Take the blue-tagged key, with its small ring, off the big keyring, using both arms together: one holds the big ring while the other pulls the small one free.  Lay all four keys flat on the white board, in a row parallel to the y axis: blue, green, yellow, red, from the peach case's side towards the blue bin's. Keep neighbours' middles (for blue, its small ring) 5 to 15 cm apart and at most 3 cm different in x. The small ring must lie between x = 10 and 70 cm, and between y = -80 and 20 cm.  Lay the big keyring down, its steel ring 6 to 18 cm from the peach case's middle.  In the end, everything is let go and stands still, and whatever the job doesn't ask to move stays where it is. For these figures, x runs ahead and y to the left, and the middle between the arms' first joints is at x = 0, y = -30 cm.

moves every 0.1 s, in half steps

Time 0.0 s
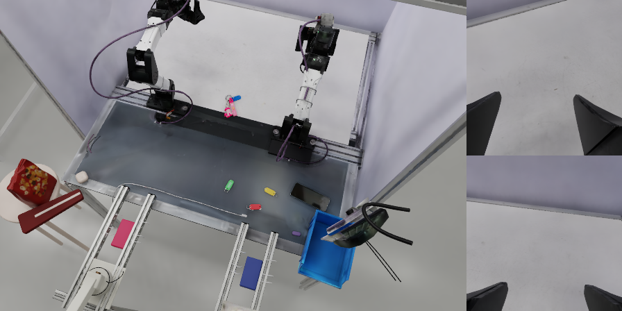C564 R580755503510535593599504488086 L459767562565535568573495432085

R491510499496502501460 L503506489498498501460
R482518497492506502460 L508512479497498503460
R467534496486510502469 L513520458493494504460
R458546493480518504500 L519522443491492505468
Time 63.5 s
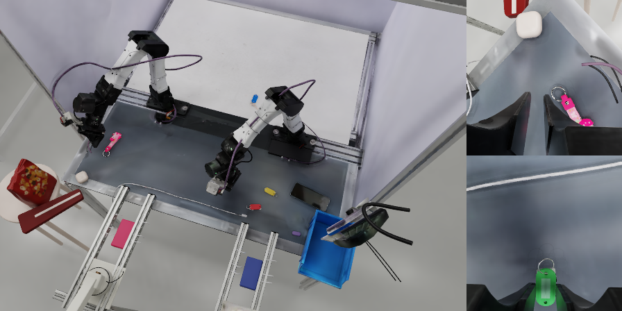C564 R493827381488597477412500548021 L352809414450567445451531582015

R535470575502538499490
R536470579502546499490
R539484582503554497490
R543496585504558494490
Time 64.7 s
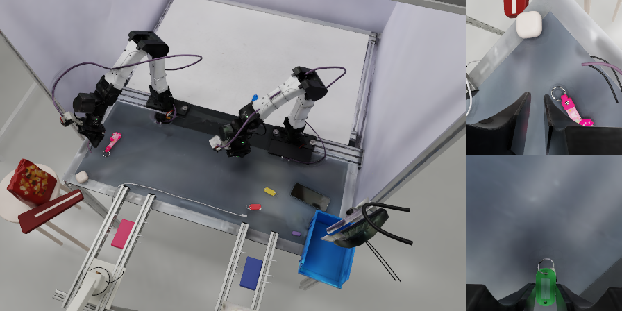C564 R504822411474596489467502595021 L352809414450567445451531582015

R540506571504564494490
R540506571506566494490
R542508570506564494490
R543508568506564494490
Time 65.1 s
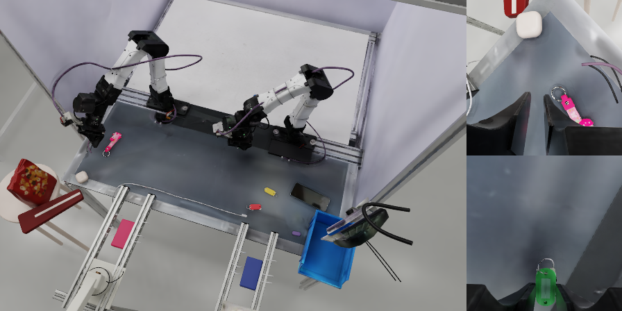C564 R507821420472596496496503600021 L352809414450567445451531582015

R543508568506564492490
R543508568506564492490
R543508566506564492490
R547510567506564492490
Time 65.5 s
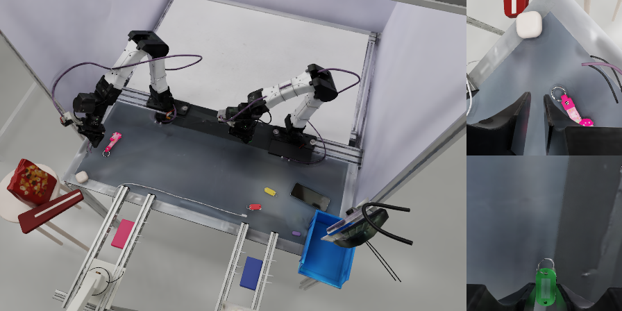C564 R510821429472596503524504597021 L352809414450567445451531582015

R546510565506562492490
R546510565506562492490
R546510565505562490490
R548510562505562490490
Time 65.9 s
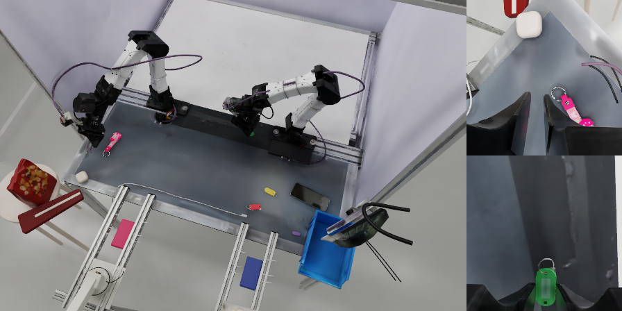C564 R514821438475596510551504586021 L352809414450567445451531582015

R550510562505562490490
R550512562505562490490
R550512562505562490490
R552512561504562488490
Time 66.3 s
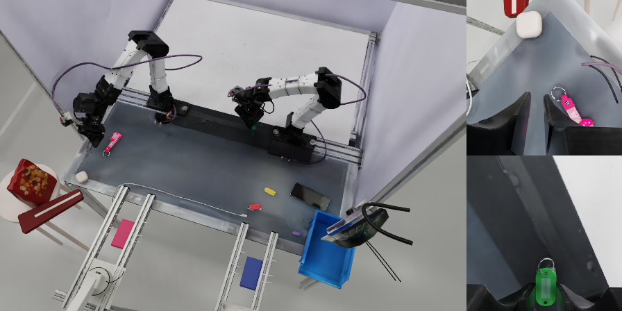C564 R517821447479596517573504568021 L352809414450567445451531582015

R551510559503560489490
R553510558503560489490
R555510558503560489490
R556510555503560489490
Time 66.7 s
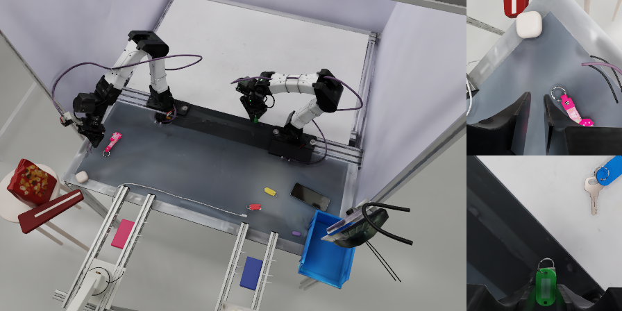C564 R521821456485597521590504544021 L352809414450567445451531582015

R559510557503560489490
R560510556503558489490
R561510558501558489490
R560510556501558489490
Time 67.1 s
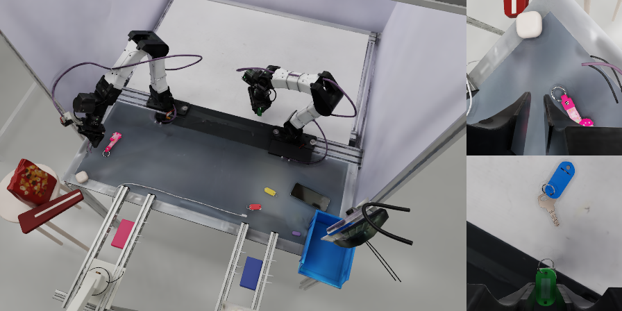C564 R527821465491597524599505517021 L352809414450567445451531582015

R561510558500558487490
R557510559501556489490
R554516562501552489490
R547516567502548493490
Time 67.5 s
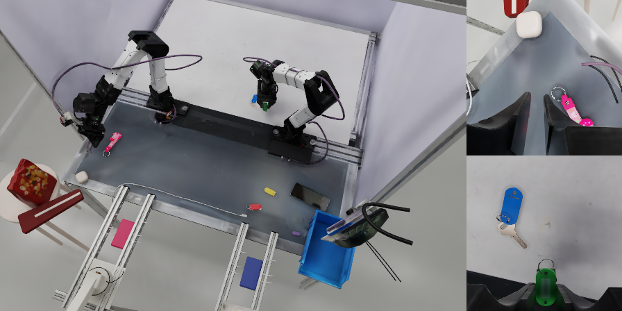C564 R535824473501598522599501489021 L352809414450567445451531582015

R538524565504540494490
R531528561507532496490
R523524549509522495490
R519526538507514496490
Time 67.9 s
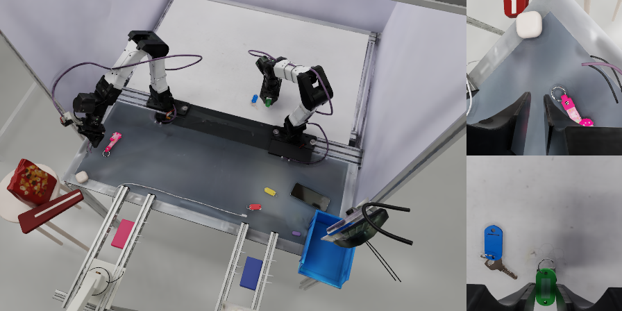C564 R539827481504598522597502475021 L352809414450567445451531582015

R518528528506508494490
R521532520504506492490
R523532511501504491490
R522532503499502492490
